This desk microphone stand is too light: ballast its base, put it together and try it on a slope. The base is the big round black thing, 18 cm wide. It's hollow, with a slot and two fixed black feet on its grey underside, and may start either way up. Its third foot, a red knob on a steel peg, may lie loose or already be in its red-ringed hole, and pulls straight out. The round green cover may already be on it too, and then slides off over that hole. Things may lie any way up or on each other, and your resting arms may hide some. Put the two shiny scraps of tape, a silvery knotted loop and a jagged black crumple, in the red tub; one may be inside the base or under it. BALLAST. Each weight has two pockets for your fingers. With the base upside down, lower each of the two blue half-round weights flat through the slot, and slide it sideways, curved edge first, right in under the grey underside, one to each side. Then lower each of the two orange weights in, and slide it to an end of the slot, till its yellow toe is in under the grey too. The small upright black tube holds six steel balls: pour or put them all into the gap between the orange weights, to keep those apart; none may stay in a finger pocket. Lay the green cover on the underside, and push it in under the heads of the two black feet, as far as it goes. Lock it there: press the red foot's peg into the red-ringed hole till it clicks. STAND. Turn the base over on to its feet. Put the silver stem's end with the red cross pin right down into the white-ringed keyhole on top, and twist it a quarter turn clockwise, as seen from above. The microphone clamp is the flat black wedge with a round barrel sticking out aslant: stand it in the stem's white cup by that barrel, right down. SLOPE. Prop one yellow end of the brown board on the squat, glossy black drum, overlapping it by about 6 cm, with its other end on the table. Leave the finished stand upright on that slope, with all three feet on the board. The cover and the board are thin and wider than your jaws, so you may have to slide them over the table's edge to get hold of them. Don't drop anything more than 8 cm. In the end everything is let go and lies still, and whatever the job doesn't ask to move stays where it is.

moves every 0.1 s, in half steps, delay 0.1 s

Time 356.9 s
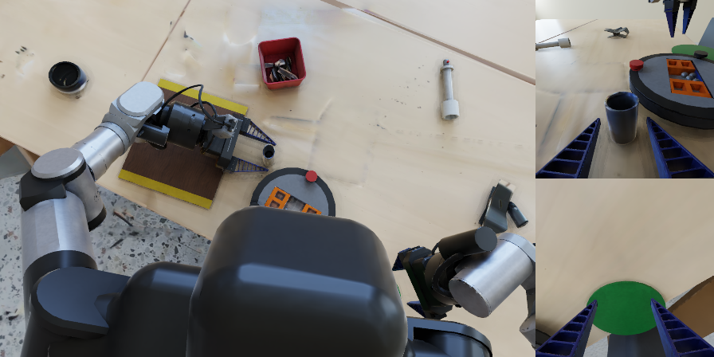C578 R562734246485599493534498406070e611653201 L497738314593524473472499404060e412679283

R463476544489520513495 L475434509
R454488543489522513495 L476434505
R448492540489522513495 L490452499496484500500
R446490538491524513495e486550542 L506468495490468503500
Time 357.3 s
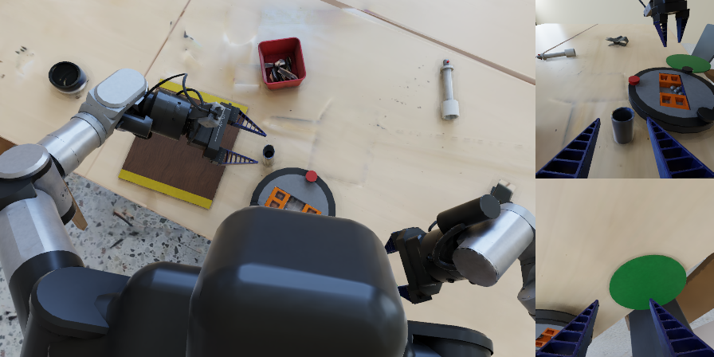C578 R553730254474596488519493402065e611659210 L492726317595525479479499402060e401673281

R444490536493524511500e484548534 L514486478488466501483
R443490534493524511500 L520494482490466501483
R443492534497524508500 L520498480486468504491e460484466
R443494534499526506500 L518494484484468504500
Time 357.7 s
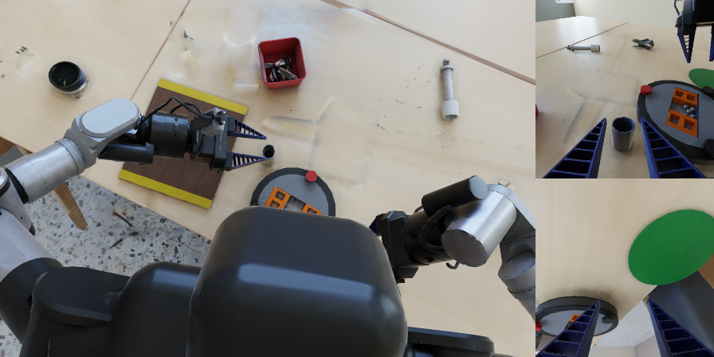C578 R541728262465593490499489401062e608668217 L496724315596527502505491401044e389669272

R458496523503516506500 L516496484483470506500
R475496513502506504500 L514494484481470506500
R483498510500506502500 L515490486479470506500
R483500512502508502500 L515492486477472507500
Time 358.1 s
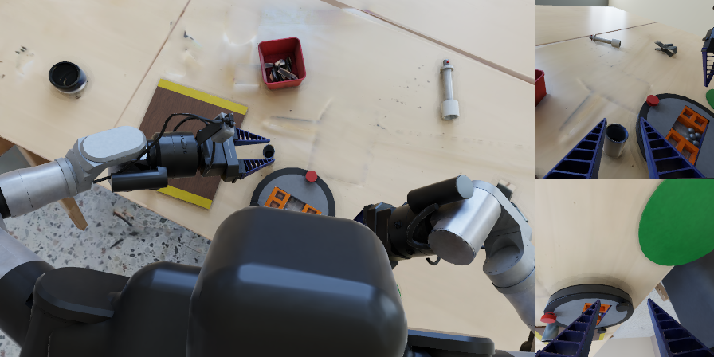C578 R534728266461592494491490401062e606672220 L498724313592534521529478407044e385664270

R483500510502508502500 L515490488477474509500
R481500508500506502500 L513488491477476511500
R481500510502506502500 L513488491477478509500
R483500510502506502500 L511490493477476509500
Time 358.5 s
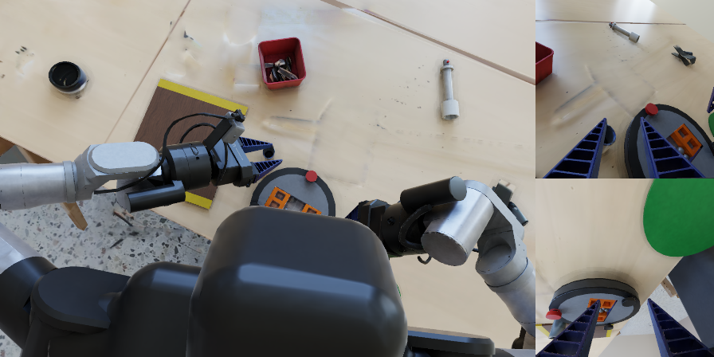C578 R531728268460592498484491402062e604675221 L501722312583546533551463422044e387656277

R483498508502506502500 L511492493475476511500
R483498512502508502500 L513490493475478511500
R481500512502508502500 L513490493475478511500
R481500510502506502500 L513490493475478509500
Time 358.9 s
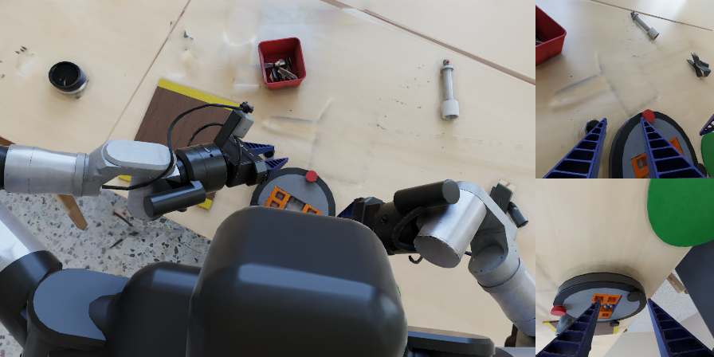C578 R527728271459591501479492403062e603677222 L503721312572559537567455441044e392651284

R481500508502506502500 L513490495475478509500
R481500510502506502500 L512492497473478511500
R481498510502506502500 L512490497473478511500
R483498512502506502500 L512490499475478511500e535488526
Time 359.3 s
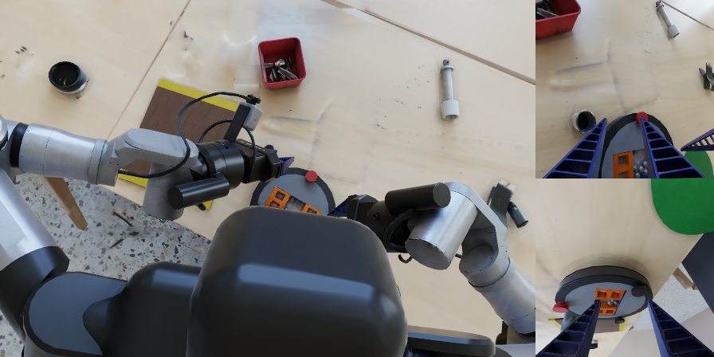C578 R524728273458591504474493404062e601679223 L504720310562571535578451461044e399647290

R483500512502506502500 L510492499475480511500e537490524
R481502512504508502500 L510492501473478509500
R481500510504506504500 L511492505473478509500
R481500508502506504500 L511494505475480511500
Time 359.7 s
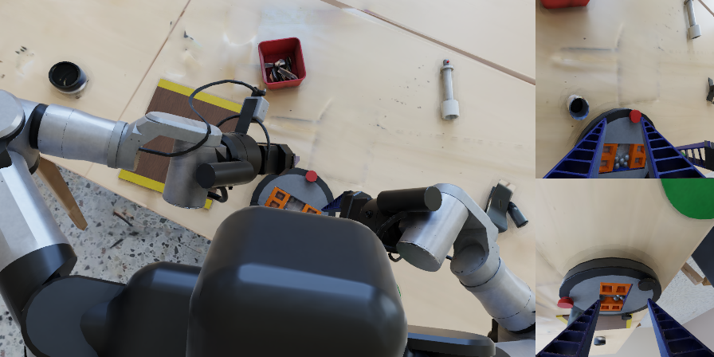C578 R520728275457590509470495405062e599682223 L507720309551582527586452485044e407644296

R483502510502508502500 L511496505473480511500
R481500508502506502500 L510496503471480509500
R483500510502506502500 L509498505473480511500
R483500510502506502500 L510500503471480511500
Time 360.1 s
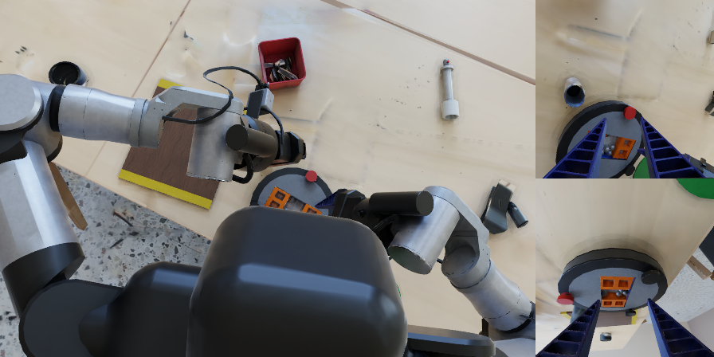C578 R517728278457589513464496407062e596685224 L508720309540590515591458508044e415642299

R483502510502506502500e480520500 L512502501471482509500
R483502510502506502500e478520500 L510504503471484509500
R483502510502508502500 L510506501469484511500
R483502510502506502500 L510506503467484512500
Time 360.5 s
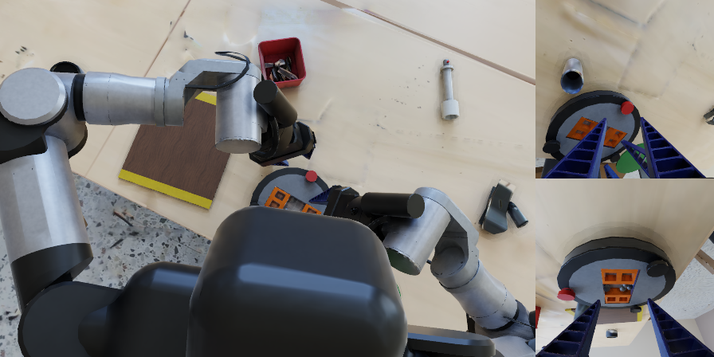C578 R513728281456588517459497409062e592688224 L511721307531595494591471529044e425643302

R483502508502506502500 L512508501467486510500
R485502512504506502500 L510510503467484510500
R490500505 L506506503481490506500
R490502503500504502500 L504506502485492506500
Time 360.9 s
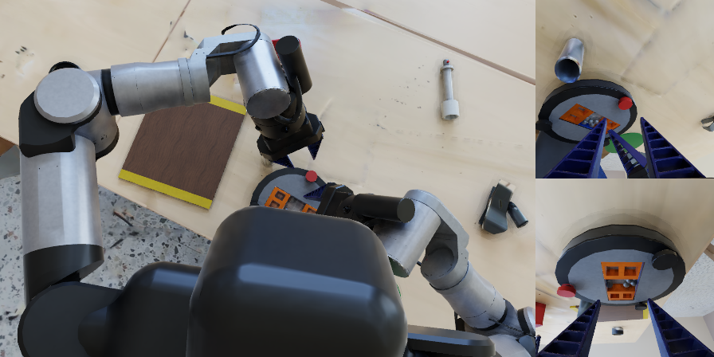C578 R511729283456588521455499411062e590690224 L513722307527594479590483541044e434646303

R489502505502504502500 L505506493479492506500
R489502505502504500500 L506506499479490506500
R494502503 L502504502488494503500
R494500503 L504504500490496503500
